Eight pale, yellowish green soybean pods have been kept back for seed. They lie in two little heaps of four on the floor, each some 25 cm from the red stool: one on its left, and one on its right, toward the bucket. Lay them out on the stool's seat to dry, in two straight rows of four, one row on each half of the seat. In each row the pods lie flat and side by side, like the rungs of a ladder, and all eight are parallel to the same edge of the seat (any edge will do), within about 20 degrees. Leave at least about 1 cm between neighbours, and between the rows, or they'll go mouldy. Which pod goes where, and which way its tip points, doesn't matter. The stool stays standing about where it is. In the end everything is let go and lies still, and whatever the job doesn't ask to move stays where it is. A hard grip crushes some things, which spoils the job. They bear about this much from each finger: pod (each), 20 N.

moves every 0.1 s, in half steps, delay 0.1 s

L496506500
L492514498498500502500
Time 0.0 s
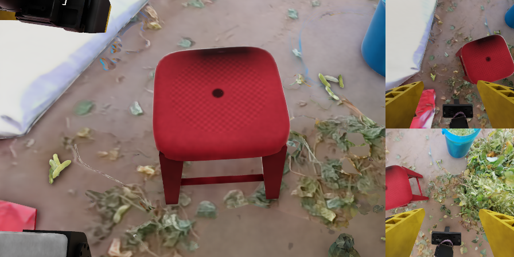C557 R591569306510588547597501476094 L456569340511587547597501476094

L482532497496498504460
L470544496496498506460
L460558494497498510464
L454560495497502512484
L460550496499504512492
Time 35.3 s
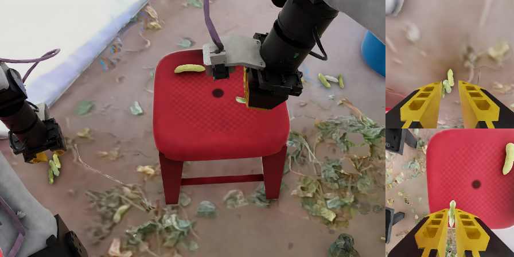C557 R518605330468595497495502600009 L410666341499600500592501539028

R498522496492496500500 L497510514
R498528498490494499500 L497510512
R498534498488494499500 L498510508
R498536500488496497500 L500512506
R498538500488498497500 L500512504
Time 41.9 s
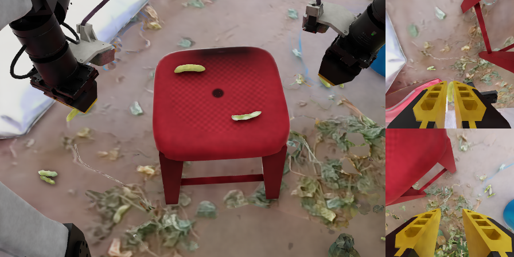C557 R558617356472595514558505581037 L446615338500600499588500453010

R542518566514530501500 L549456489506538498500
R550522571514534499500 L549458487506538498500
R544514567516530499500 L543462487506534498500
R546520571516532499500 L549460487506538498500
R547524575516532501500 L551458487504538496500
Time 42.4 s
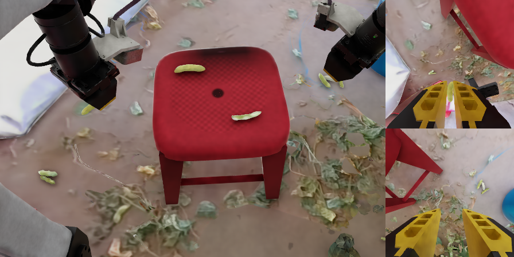C557 R565624364475595520570503571037 L456611337499600499575500434010

R540518572516528501500 L545462487504534496500
R543526576516530501500 L549462487504538496500
R543532576516530499500 L553466483502540496500
R536522572518526499500 L547470485502536496500
R534530572518526499500 L553472485502538496500
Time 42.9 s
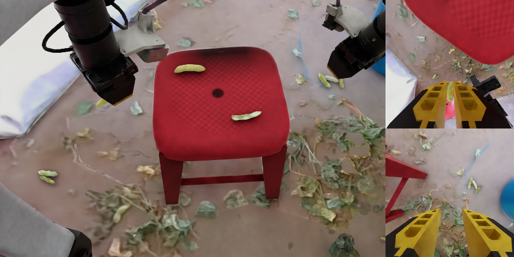C557 R572634373478594527580502560037 L466605335500600500558501419010

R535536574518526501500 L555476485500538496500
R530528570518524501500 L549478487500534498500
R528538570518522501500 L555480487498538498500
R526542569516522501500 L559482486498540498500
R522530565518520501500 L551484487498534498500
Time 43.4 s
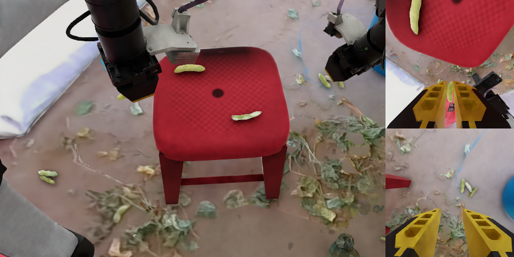C557 R576645381480593531586502551037 L477601334500600501539501408010

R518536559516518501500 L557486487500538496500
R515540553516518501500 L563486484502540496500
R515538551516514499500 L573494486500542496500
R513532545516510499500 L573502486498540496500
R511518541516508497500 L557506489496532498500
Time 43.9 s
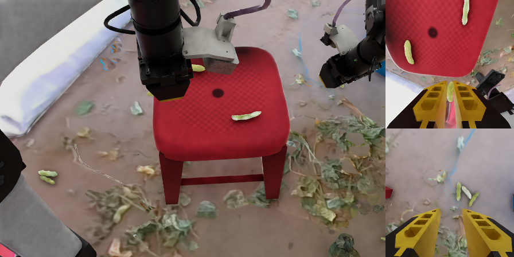C557 R577658386481592534590502544037 L490600331500600501515501401010

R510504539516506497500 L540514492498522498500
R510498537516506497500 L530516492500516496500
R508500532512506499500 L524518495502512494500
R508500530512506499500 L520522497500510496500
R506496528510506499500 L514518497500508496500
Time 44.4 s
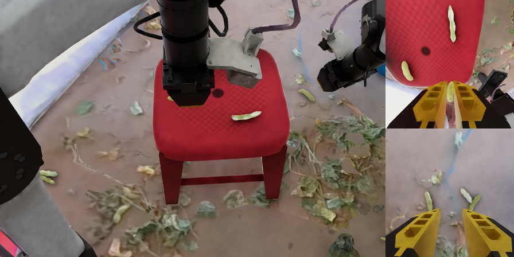C557 R577662387482592536590501544037 L496602330499600500503500400010

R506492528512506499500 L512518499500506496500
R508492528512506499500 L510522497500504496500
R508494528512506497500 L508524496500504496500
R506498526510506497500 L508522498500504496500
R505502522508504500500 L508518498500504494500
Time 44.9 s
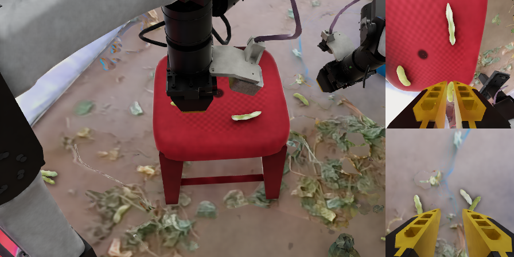C557 R578663388482591537590500543037 L497606330499600499502499400010

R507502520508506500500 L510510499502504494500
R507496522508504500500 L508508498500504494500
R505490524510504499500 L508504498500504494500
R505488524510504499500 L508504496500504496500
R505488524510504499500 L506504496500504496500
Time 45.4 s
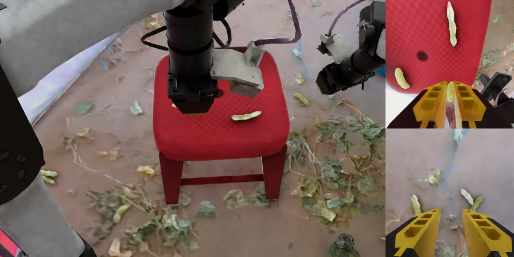C557 R578664388482592536590500543037 L497607330499600500502500400010

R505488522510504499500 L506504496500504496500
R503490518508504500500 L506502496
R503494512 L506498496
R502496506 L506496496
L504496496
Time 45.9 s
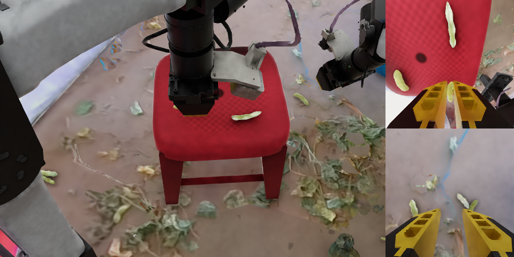C557 R578663391483590540591498542037 L498608330500600500501500400010

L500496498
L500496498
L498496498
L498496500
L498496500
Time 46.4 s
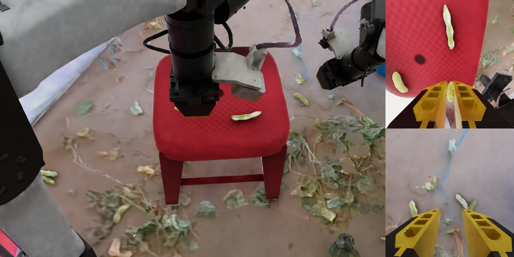C557 R578663391483590541591498541037 L498608329501600499500499400010

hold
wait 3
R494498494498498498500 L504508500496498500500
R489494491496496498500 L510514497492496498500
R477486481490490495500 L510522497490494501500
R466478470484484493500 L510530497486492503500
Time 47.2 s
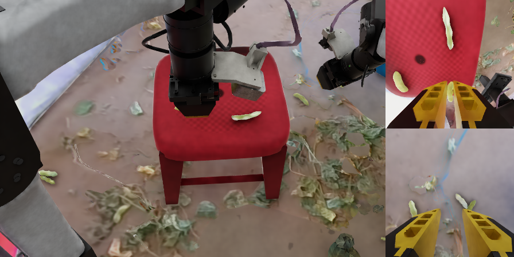C557 R579663391484590540591498541037 L498608329502600499500499400010

R448468463477476489500 L508532500486492505500
R435464458473468486500 L506534500488494507500
R448476461477474489500 L504524500492494506500
R451498453475474489500 L502520500492496504500
R461520444473478490500 L500522500492496506500
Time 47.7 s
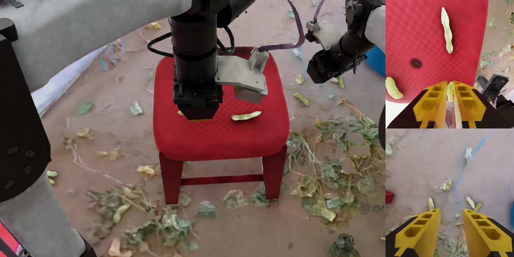C557 R570656389485594532585496552037 L499610329501600495502495400010

R465518450475478489500 L500524500492496506500
R472520464482482493500 L502522500492496506500
R474518475488484495500 L500520500492496506500
R479522479490488497500 L500520500494496504500
R485522481490490497500 L500518500494496504500
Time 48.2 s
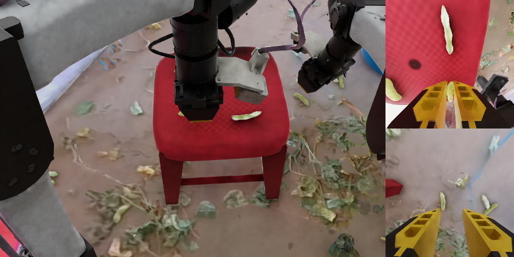C557 R565659384487597521580498559037 L499611329501600494502494400010

R489522485490492499500 L500516500494496504500
R489522487492492498500 L500514500494496504500
R491516487492494498500 L500510500
R491514485494494498500
R489512487494494498500
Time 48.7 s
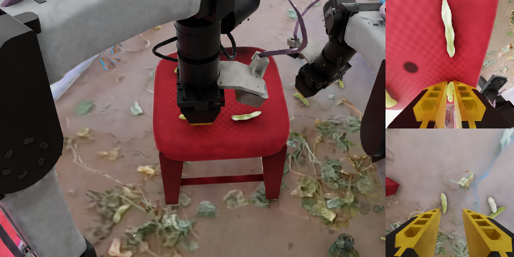C557 R564662383487597519580499560037 L499613329499600492504492400010

R489510487494494500500
R489510489496494500500
R489510489496494500500
R491508489496494500500
R491508487494494500500
R491508487494494500500
R491508487494494500500
R491508489496496500500
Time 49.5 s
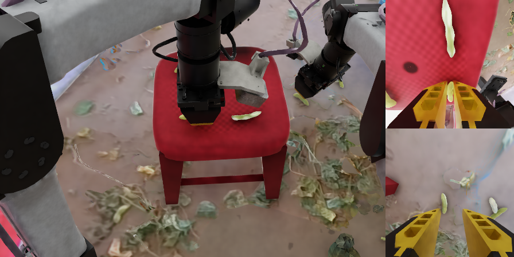C557 R564663383487597518579499562037 L499614329499600491504491400010

R493508490
R498506492
R500496502
R502492504
R502492504
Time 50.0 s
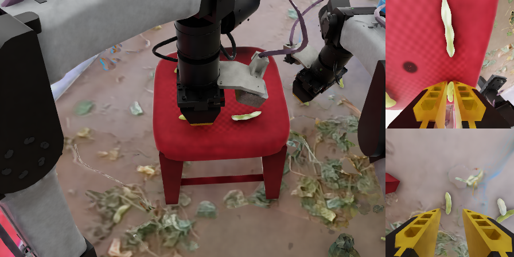C557 R563664381487598516578500563037 L499613329499600491504491400010

R502494504
R502494504
R502494504
R502494504
R502494504
R500494504
R500494502
R500494502
R500494502
R500490504
R498490504
R500490504
R496494504500500502491 L500500500500500500518
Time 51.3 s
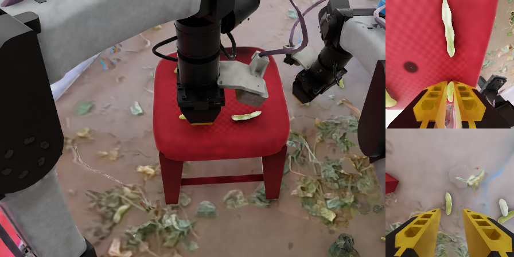C557 R562665381487598515578500563037 L499613329499600491504491400010

R494500502500500504491 L500500500500500500518
R490506501498500506493 L500500500500500500512
R492510498
R494516498
R496522498
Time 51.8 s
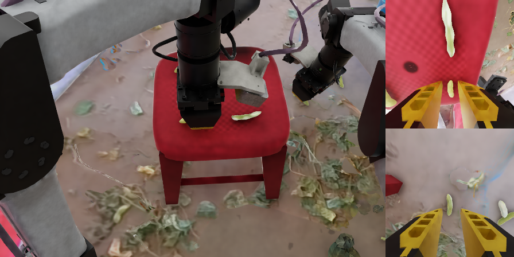C557 R562664382485597516577502563031 L499613329499600491504491400027

R496528496496502502500
R498532496
R498536496
R498540494
R500544492494502502500
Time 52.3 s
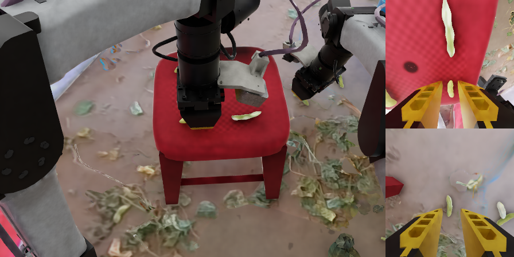C557 R561664382484597517577501563031 L499613329499600491504491400027

R499548490492502502500
R499554486492502502500
R497556486490500501500
R497558486490500501500
R499554486490502501500
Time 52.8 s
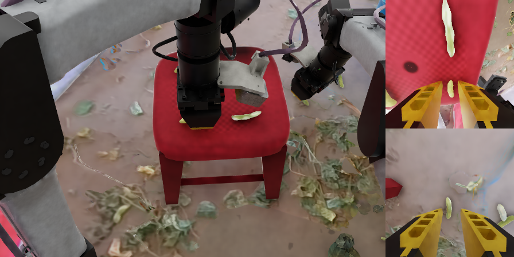C557 R561665383483597518577501563031 L499613329499600491504491400027

R499546486492502500500
R499538490494502500500
R499536490494502500500
R499536488492502500500
R499536486492502500500
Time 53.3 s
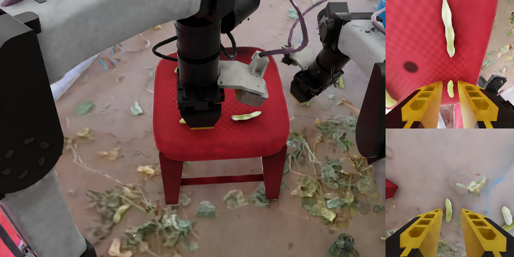C557 R561667383483597518577502563031 L499613329499600491504491400027

R499534486492502500500
R501526490494502500500
R502514494
R500500500500500500500
hold
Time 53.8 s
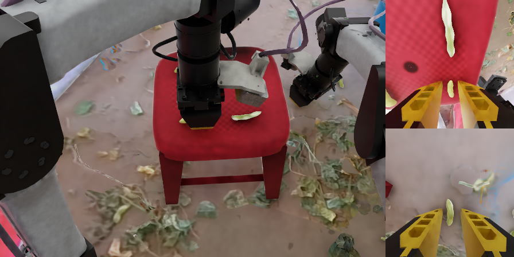C557 R561670382483597516578503563031 L499613329499600491504491400027

hold
hold
R502500500500500500478
R502500500500500500478
R500500500500500500488
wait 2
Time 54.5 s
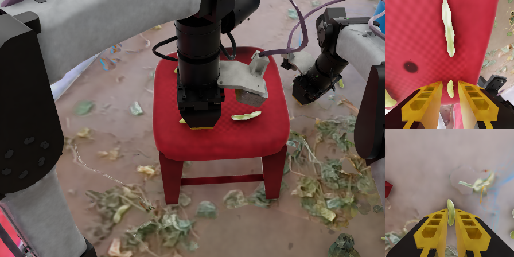C557 R561670382483597516578503563011 L499613329499600491504491400027

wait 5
R500484504502500500500 L500484500502500498500
R500468508504500500500 L500468500504500498500
R500458508506500500500 L490450501504494498500
R500448508508500500500 L478438497504486498500
R500432506508498500500 L449444493504472498500
R502418506508498500500 L425450492504460500500
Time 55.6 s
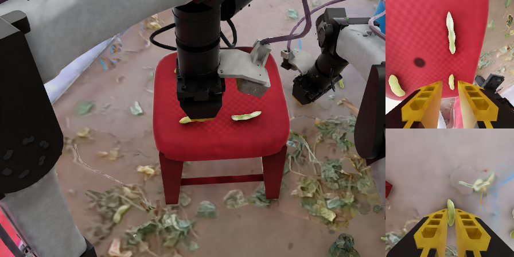C557 R561670382483597516578503563011 L499608330500600493506493400027

R502396506508496500500 L413464489504450500513
R502378506510492499500 L413482485500448502513
R502362506514490499500 L419502483496446504507
R500352508518486499500 L425508486496446506500
R500348502518484499500 L429512486498446504500
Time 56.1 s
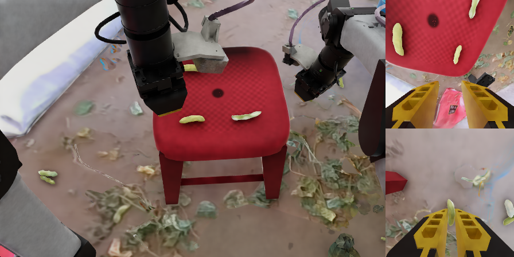C557 R561662380483598514577504564011 L484602330502600495536494407039

R499354490514482497500 L429512488500446504500
R496366474508480498500 L431512490502444504500
R494374466504478498500 L436514496504444504500
R487376459504476498500 L440518500506446504500
R483374457506474498500 L440520500506446504500
